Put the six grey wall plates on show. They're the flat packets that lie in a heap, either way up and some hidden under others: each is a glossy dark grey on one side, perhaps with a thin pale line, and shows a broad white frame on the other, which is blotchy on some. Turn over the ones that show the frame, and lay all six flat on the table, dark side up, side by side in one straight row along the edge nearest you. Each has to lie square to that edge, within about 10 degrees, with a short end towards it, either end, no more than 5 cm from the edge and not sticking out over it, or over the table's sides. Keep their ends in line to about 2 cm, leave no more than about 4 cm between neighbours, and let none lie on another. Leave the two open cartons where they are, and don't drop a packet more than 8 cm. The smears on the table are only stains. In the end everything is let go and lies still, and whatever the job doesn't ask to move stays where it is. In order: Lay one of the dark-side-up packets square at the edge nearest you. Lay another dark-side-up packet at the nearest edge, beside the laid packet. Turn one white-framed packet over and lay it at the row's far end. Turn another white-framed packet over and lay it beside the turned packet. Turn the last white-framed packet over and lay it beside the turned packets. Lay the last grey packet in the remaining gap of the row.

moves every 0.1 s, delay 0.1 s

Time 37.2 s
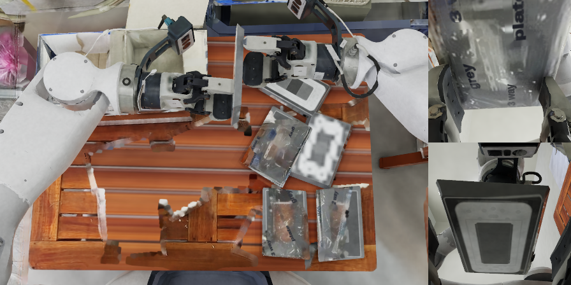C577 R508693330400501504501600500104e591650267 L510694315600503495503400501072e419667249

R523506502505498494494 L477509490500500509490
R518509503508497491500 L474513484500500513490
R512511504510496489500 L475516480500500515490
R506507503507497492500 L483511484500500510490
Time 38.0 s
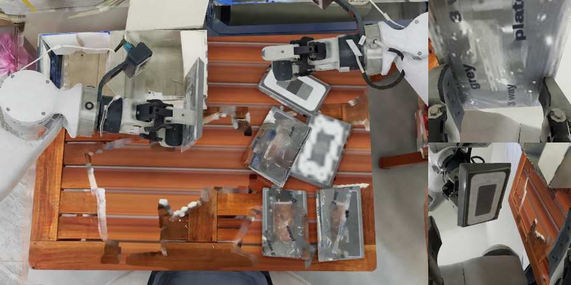C577 R519700331403524497523595521099e592644268 L492705305594534497534406501072e400660239

R506512502510495489500 L478515481500500514490
R504504504507497494500 L482511484500500511490
R505506503508497492500 L483511483500501511490
R506511502510495489500 L478515480500501514490
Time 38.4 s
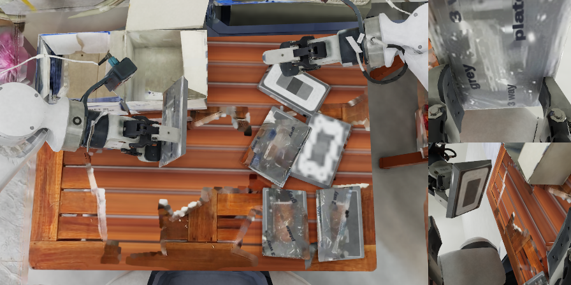C577 R521705333408539496535587535099e592642270 L483710299586551497551414500072e393654234

R505506501507496492500 L482511484499500511490
R504507503507496492500 L483511484499500510490
R505511502510495489500 L478515481500500514490
R504507502508496492500e504496500 L482512484500500511490
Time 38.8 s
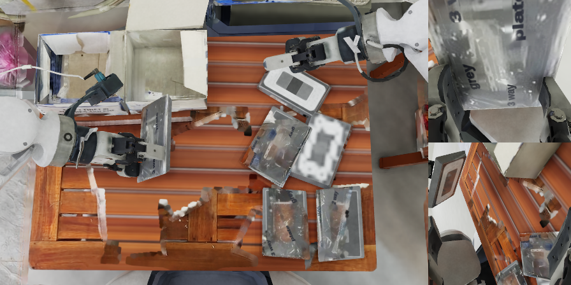C577 R523708334414550495543578546099e592638271 L475716293576564498564424501072e388650231

R505507501507496492500e505497499 L483510483500501510490
R506509503509496491500 L477515481500500514490
R503506501507496493500 L482512484499500511490
R505507502507497492500 L484511483499501511490
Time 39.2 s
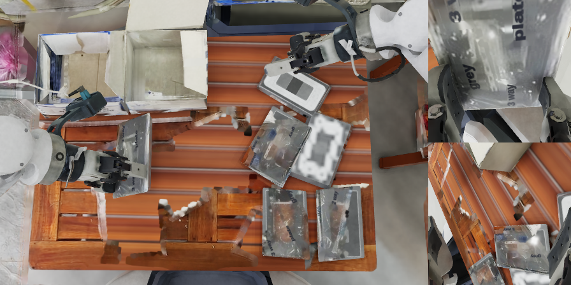C577 R525711334421562497549565558099e594635271 L466721287564577499577436501072e383644228

R507511503510496489500 L478514481500501514490
R505507501507496492500 L483511483500500510490
R505507501507496492500 L483511483499500511490
R507511503510495489500 L477515481499500514490
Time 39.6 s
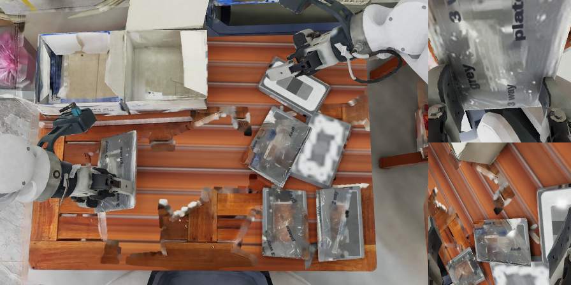C577 R528715336430572501554551567099e594632271 L458726281550587499587450501072e381639226

R504507501507496492500 L483511484500501510490
R504507501507496492500e503497499 L483511483499501511490
R506510502510495489500e503497499 L478514481500500514490e498497493
R502506501507497493500 L484511484500500510490e499499493
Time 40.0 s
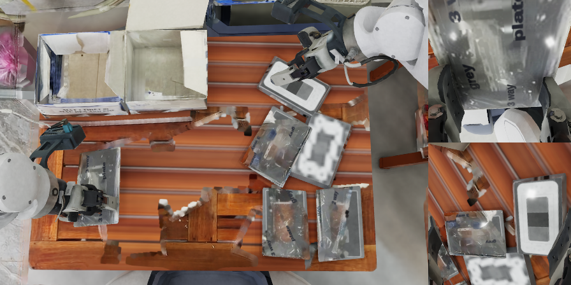C577 R531719337442581506556534576099e595629271 L448732275533595499595467501072e379636224

R503506501507496493500 L484510483499500510490
R507510503509495490500 L479512484500500513490
R504508501507496492500 L483511484499500510490
R502506500506497494500 L487509486499500508490
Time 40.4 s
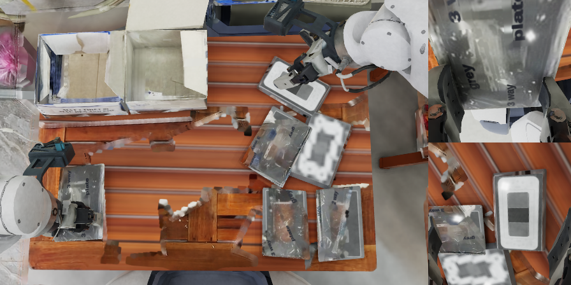C577 R533722338452587513554518582099e595627271 L440736269517599500599483501072e379636222

R503506501505497494500 L487508489500500508490
R503505500504497495500 L490507489499500507490
R502504501504498496500 L492505491499500505490
R502503500503499497500 L495504493500501504490
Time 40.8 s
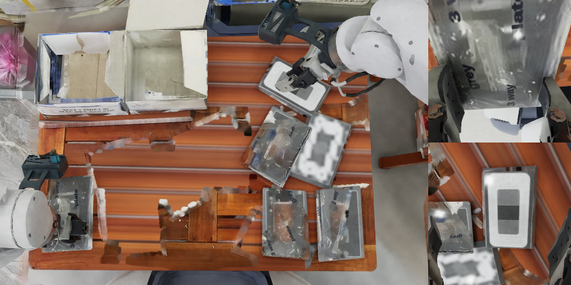C577 R534724339458589518552507585099e595626272 L434740265505600500600495502071e379636222

R501503500502499497500 L496503495500501503490
R501502500502499497500 L497503495500500502490
R501502500502499498500 L496502496500500503490
R501502500502499498500 L496503495
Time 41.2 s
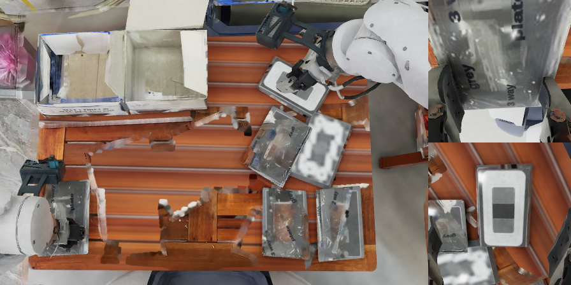C577 R535725339462590520551503586099e595625272 L432741264501600500600499502071e379636222

R502503500502499497500 L498503496500500502490
R501502500 L497502497
L500501498
hold
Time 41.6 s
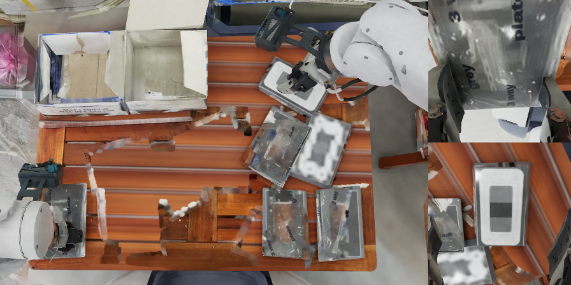C577 R535726339464591521551500586099e594625272 L431742263498600500600502502071e379636221

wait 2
R499507501500500498500 L500501499
R498513502499500496500 L500502499
R497526502496500493500 L500504500
R497532503495501492500 L500505500
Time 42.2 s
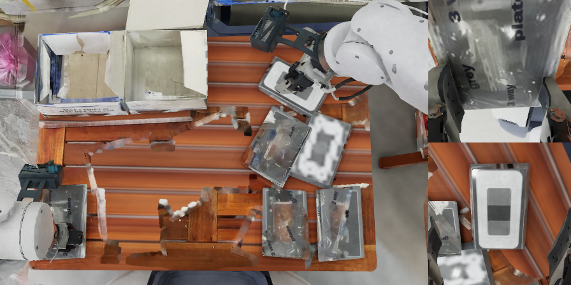C577 R535729340468592520550499586099e591627273 L431742262498600500600502502071e379636221

R497527502496501494500 L500504500
R499522502497501495500 L500505500
R499520502498501496500 L500505500
R499518500498500497500 L500504500500500501490
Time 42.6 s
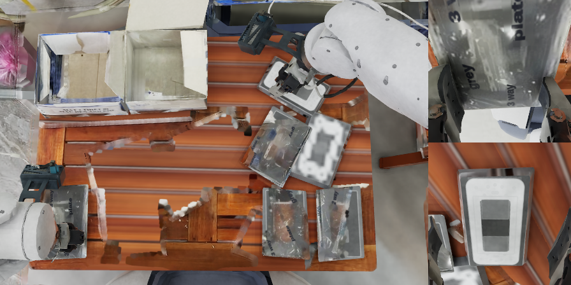C577 R533739342476596516551499586099e579634275 L431744262498600500600502502071e379638221

R500515499498500497500 L500504500
R501508500 L500502500
R500507499 L499502501
R501508499 L499503501
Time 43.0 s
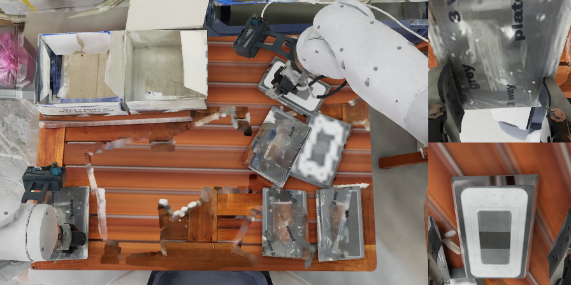C577 R533743342478597514551499586099e575638275 L431745262497600500600503502071e380639221

R500509498 L500503501
R500508498 L500503501
R500506499 L500503501
R500506499 L500502501
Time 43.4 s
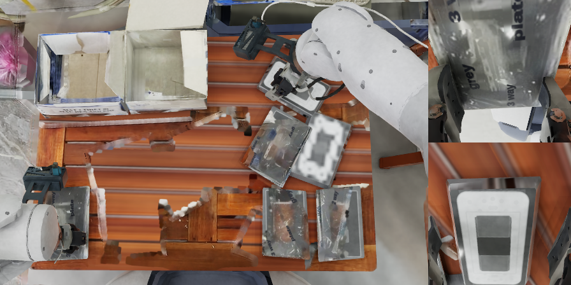C577 R533746342478597514551499586099e573640275 L431746262497600500600503502071e380640221

R500507499 L500502501
R501505498499500500460 L499502501500500500515e502505496
R501503498499500500460 L499501501500500500515e502504496
R500502499500500500460 L500500501500500500512
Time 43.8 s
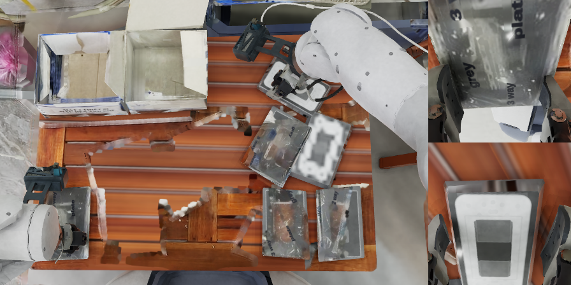C577 R533747342478597514551499586079e572642275 L431747262497600500600503501078e381640221

R500502499500500500460
R500502498500500500460
R500502498500500500460
R500501498
